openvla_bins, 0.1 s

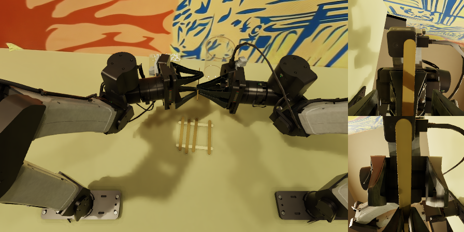R 69 -66 482, -99 -9 8, 1 60 80, 8. L 56 -83 498, 97 -16 16, 2 -62 -78, 50. Camera 587, 1 -43 -90

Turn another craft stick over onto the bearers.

128 128 128 128 128 128 9 128 128 128 128 128 128 129
